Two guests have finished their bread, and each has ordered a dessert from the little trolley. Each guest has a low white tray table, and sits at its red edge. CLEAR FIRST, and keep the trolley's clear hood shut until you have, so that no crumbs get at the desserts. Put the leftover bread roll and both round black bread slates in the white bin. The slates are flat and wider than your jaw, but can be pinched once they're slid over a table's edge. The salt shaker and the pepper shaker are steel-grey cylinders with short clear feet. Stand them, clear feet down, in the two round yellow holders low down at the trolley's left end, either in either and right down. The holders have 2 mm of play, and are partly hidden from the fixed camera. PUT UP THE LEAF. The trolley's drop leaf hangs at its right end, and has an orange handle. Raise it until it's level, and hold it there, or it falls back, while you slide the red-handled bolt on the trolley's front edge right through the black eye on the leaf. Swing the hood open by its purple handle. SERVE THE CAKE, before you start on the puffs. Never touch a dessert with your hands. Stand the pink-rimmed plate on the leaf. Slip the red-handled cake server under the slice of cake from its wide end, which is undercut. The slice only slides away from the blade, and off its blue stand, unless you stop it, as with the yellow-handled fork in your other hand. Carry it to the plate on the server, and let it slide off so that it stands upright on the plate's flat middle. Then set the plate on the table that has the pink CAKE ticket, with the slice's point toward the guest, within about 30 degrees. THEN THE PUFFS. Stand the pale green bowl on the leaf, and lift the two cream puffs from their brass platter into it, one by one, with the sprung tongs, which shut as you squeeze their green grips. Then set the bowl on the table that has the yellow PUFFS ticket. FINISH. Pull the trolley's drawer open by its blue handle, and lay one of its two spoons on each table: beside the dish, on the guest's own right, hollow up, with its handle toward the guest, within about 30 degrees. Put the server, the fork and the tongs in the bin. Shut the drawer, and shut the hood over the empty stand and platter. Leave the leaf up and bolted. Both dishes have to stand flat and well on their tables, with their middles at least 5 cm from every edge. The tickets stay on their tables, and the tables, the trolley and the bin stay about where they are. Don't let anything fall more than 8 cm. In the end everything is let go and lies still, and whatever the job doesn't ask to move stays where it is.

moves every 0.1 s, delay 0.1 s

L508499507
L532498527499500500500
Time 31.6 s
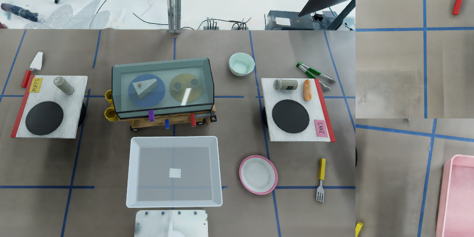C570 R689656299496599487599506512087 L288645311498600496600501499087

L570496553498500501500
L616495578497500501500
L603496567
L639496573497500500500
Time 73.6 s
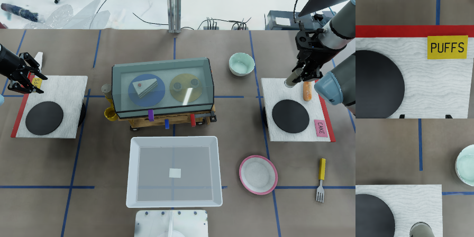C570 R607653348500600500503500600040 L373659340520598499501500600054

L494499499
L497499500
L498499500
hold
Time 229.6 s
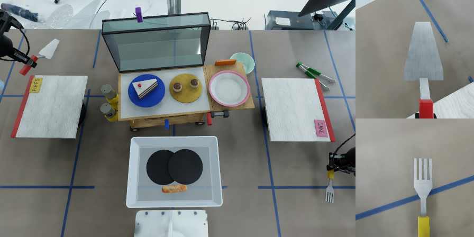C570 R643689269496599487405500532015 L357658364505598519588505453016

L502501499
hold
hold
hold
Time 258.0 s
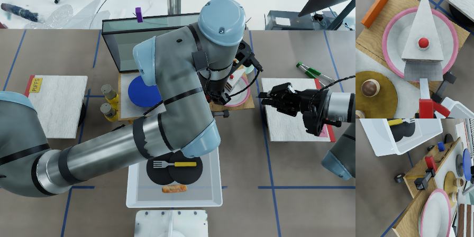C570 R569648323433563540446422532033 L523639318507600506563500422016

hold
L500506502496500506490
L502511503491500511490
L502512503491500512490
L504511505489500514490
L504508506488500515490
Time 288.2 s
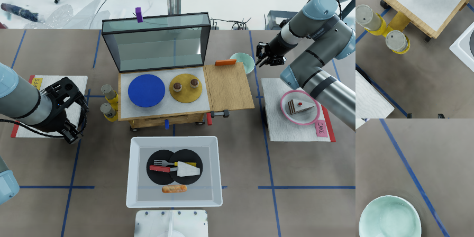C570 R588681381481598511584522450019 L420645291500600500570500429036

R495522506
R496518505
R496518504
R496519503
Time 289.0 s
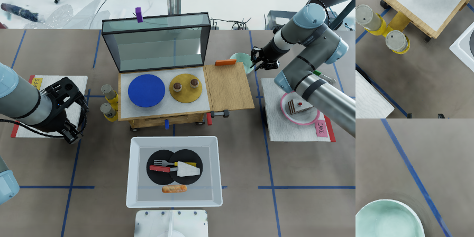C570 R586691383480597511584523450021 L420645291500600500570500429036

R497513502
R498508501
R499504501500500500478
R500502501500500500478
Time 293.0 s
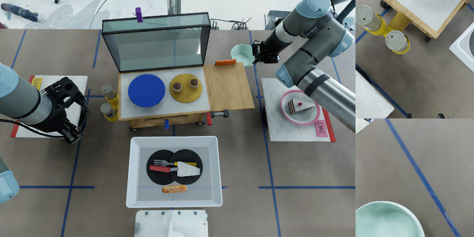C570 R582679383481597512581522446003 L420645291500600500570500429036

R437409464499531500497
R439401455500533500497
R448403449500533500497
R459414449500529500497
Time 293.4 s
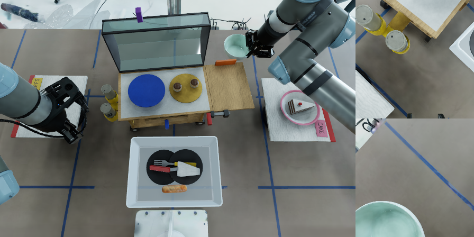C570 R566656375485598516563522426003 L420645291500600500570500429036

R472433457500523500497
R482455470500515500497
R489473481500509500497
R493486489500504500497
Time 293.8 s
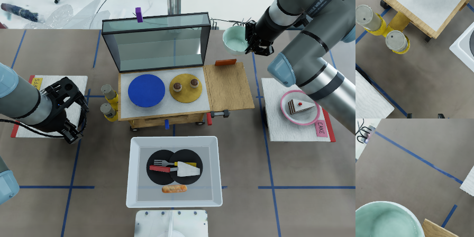C570 R561641366489598518549522415003 L420645291500600500570500429036

R495493494
R496497497
R497498498
R497499499
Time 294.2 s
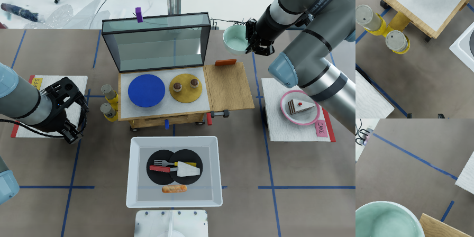C570 R560639365489598518547522415003 L420645291500600500570500429036

R498500499
hold
hold
hold
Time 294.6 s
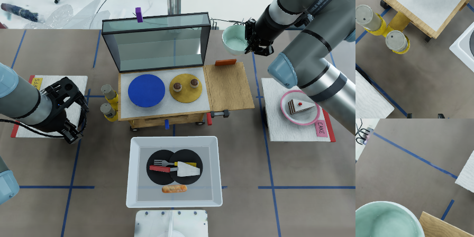C570 R559639364489598519548522415003 L420645291500600500570500429036

hold
R498504490
R492511463
R486518428
R483521397
R484518384
R489512397
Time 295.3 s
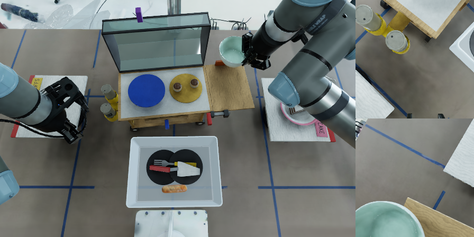C570 R556643350489598519548522415003 L420645291500600500570500429036

R494506426
R498503454
R500501475
R501501488
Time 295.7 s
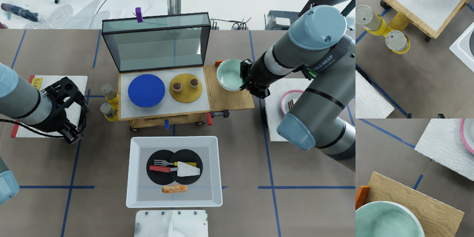C570 R553645329489598519548522415003 L420645291500600500570500429036

R501501494
R501501497
hold
hold
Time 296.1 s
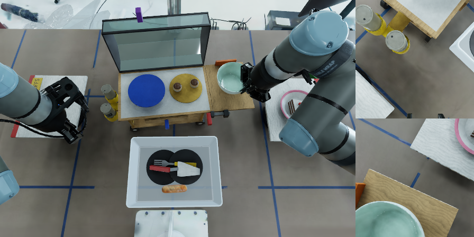C570 R553645328489598519548522415003 L420645291500600500570500429036

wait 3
R500503501
R500507501
R500511501
R500514501
R500515501
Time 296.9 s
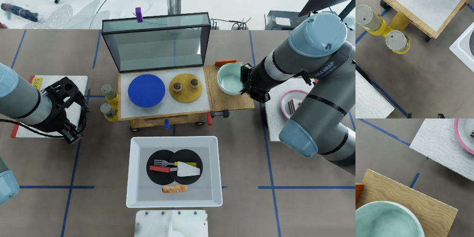C570 R553646328489598519548522415003 L420645291500600500570500429036

R500516500
R500516500
R500516500
R500513500
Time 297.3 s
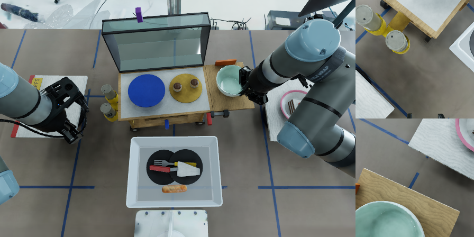C570 R553650328489598519548522415003 L420645291500600500570500429036

R500509500
R500506500500500500519
R500503500500500500519
R500502500500500500519
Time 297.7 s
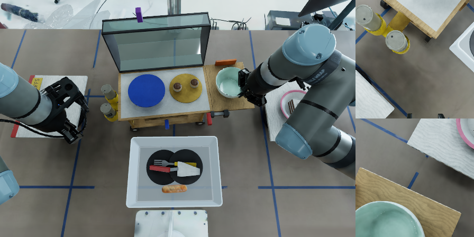C570 R553652328489598519548522415003 L420645291500600500570500429036

R500501500500500500519
R500500500500500500510
hold
hold
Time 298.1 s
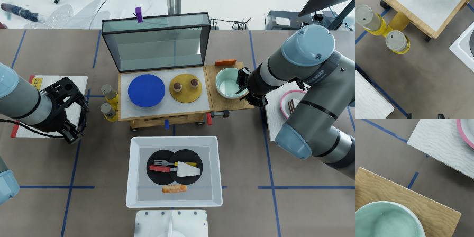C570 R553652328489598519547522415022 L420645291500600500570500429036

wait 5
R500494499
R501488498
R502482497
R502478497
R502481497
R502480498
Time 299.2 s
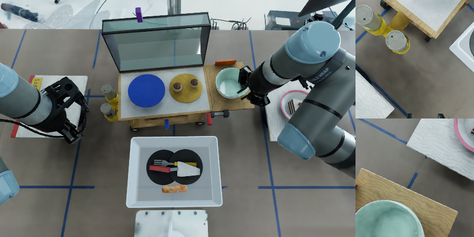C570 R554649327489598518548522415022 L420645291500600500570500429036

R502479498
R502478498
R501476498
R501480498
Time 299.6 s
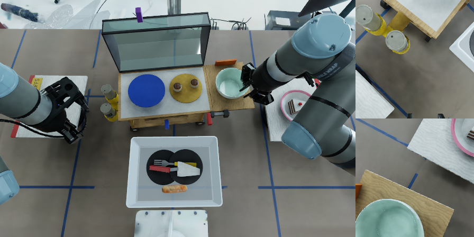C570 R554644326489598518548522415022 L420645291500600500570500429036

R500486499
R500491500
R500495500
R500497500
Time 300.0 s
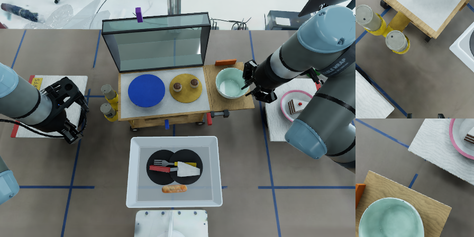C570 R555641326489598518548522415022 L420645291500600500570500429036

hold
hold
hold
hold
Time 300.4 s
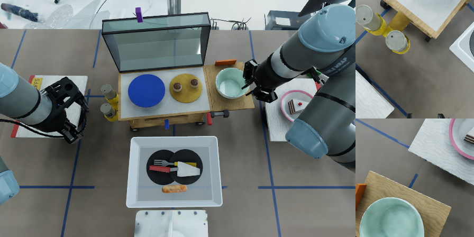C570 R555640326489598519547522415022 L420645291500600500570500429036

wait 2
R504504507500502500500
R515511524499506498500
R533522548497513495500
R554531573495521493500
R574536592493528491500
R564529576494523493500
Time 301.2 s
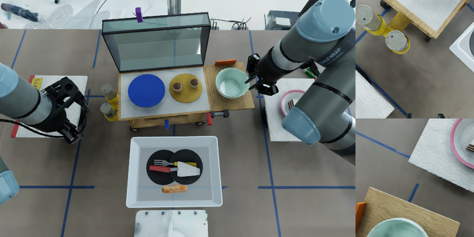C570 R563645338495598517538518409022 L420645291500600500570500429036

R574527580494526493500
R580522577494526493500
R581519573494526494500
R570514560495522495500
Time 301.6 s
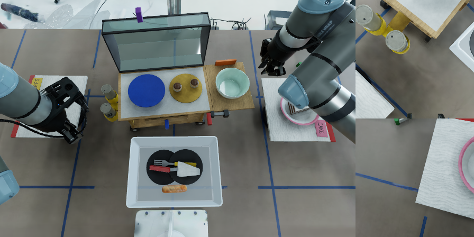C570 R579651355503599513521512403022 L420645291500600500570500429036

R550509540496516497500
R531505524498510498500
R517503512499506499500
R509502506500503499500
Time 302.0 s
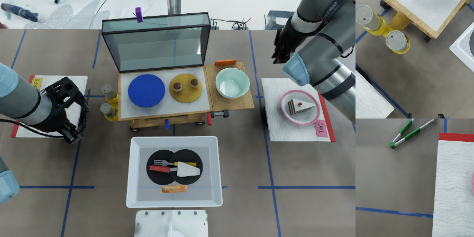C570 R592654367508599509507508401022 L420645291500600500570500429036

R505501503
R502501501
hold
hold
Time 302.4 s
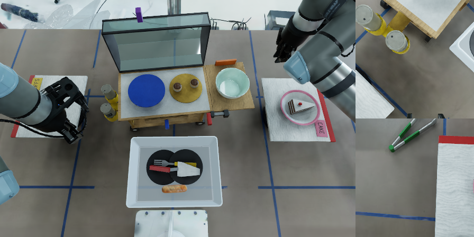C570 R594654368508599508505508400022 L420645291500600500570500429036

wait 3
R504503502499501500500
R516512510498506499500
R535524520497514498500
R559536531495523497500
R582548538494531495500
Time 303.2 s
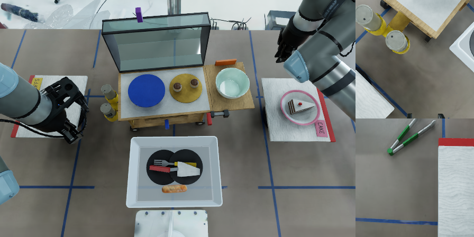C570 R599658371510599506498506400022 L420645291500600500570500429036

R603556541493538494500
R586545531495531495500
R596546527494534494500
R603546520494536494500
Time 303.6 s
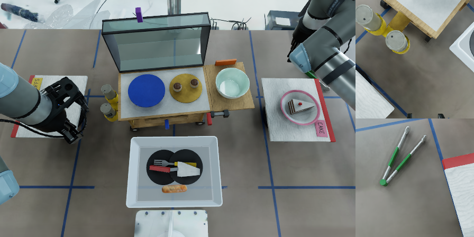C570 R618669379515599498474502403022 L420645291500600500570500429036

R612546515494538493500
R613544508494538493500
R601537502495534494500
R579528499496526496500
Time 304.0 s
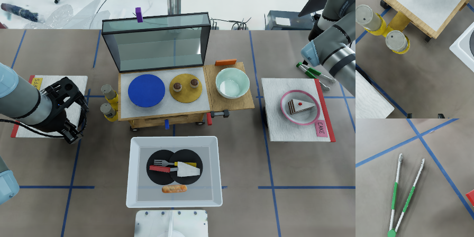C570 R643680383519598488447500416022 L420645291500600500570500429036

R552517498498518497500
R531510498499510499500
R516504499499505499500
R508502499
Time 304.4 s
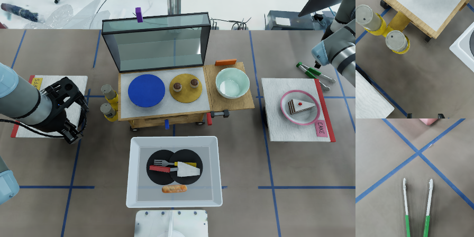C570 R659685382519597483432500426022 L420645291500600500570500429036

R503500500
hold
hold
hold
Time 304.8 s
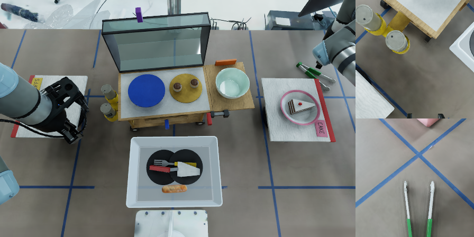C570 R659685382519596482432500427022 L420645291500600500570500429036

hold
hold
R500506500500500500540
R500512501500500500540
R500518501501501500540
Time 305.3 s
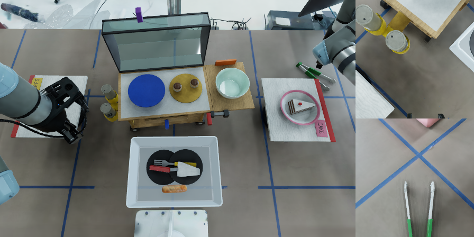C570 R660685382519596482432500427022 L420645291500600500570500429036

R499523501500501500540
R498525500500500500528
R498524500500500500513
R498525500
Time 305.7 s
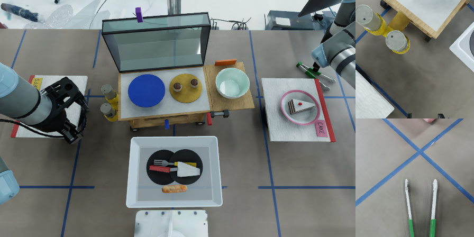C570 R660690383519596482431500428062 L420645291500600500570500429036

R498525500
R498526500
R498527499
R498527499
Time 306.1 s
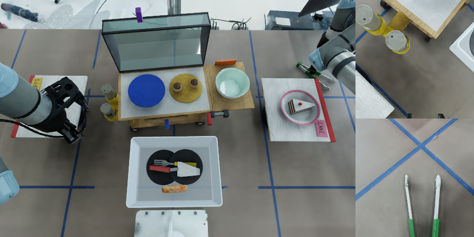C570 R660695383519597482431500428061 L420645291500600500570500429036

R498523499
R498517499
R498512499
R498507499
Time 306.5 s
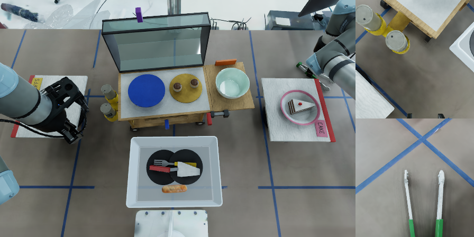C570 R660700383519597482431500428061 L420645291500600500570500429036

R498505499
R498503499500500500473
R498503499500500500473
R498502499500500500473
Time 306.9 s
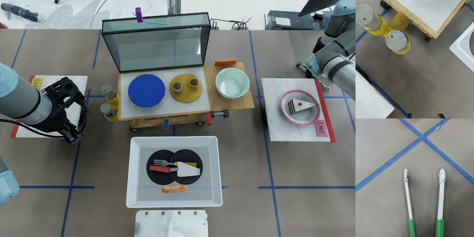C570 R660701383519597482431500428061 L420645291500600500570500429036

R498502499
R499501500500500500484
hold
hold
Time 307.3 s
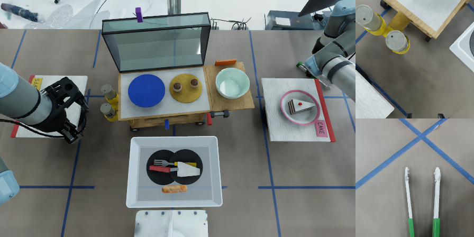C570 R660702383519597482431500428034 L420645291500600500570500429036

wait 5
R501493500
R500487500
R500481500
R502477500
R503480500
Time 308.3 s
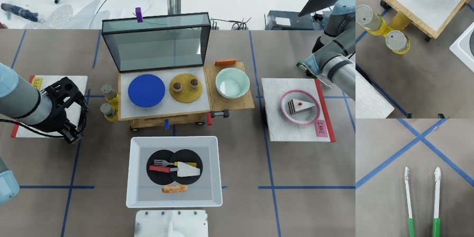C570 R659700383519596482431500427034 L420645291500600500570500429036

R503480500
R503479500
R503477500
R503475500
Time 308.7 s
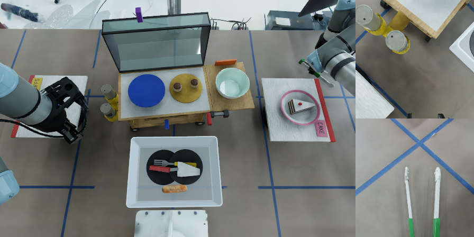C570 R659695383519597482431500427034 L420645291500600500570500429036

R503479500
R503485500
R503491500
R503495500
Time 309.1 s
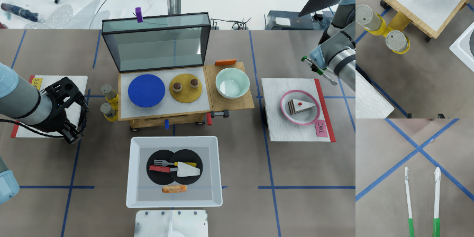C570 R659690383519597482431500427034 L420645291500600500570500429036

R503497500
R503498500
R502499500
hold
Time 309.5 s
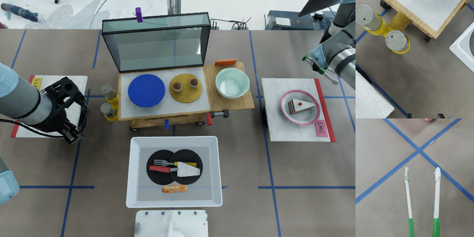C570 R660689383519597482431500428034 L420645291500600500570500429036

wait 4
R498501501
R495502504499497501500
R489503509499494502500
R480503516498489502500
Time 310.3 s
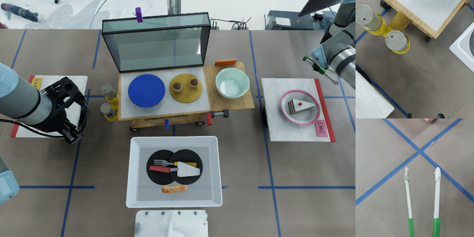C570 R660690383519597482431500427034 L420645291500600500570500429036

R471504522497484503500
R461505527496480504500
R453505532495475505500
R444505535494471505500
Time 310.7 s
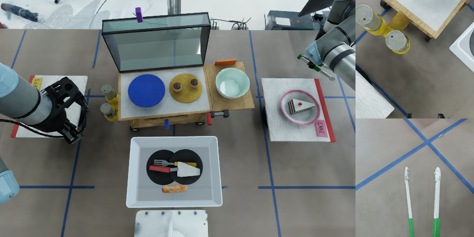C570 R655690388519597482440497420034 L420645291500600500570500429036

R436503537493467506500
R428501536492464506500
R420499535492460507500
R413495531491457508500
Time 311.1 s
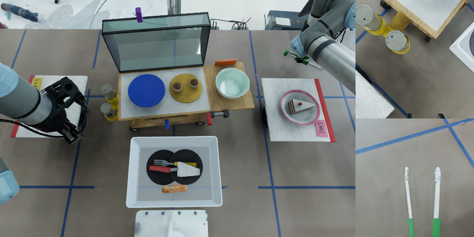C570 R641691397519597482463490408034 L420645291500600500570500429036

R407491526490455508500
R403487520489452508500
R399482513489451508500
R397477505488449508500
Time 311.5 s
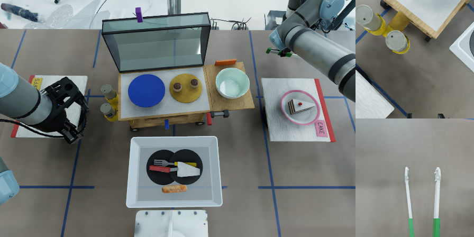C570 R620689404519596481499481402034 L420645291500600500570500429036

R397472496488448509500
R397467487487447509500
R399462478487446509500
R403457468487446508500
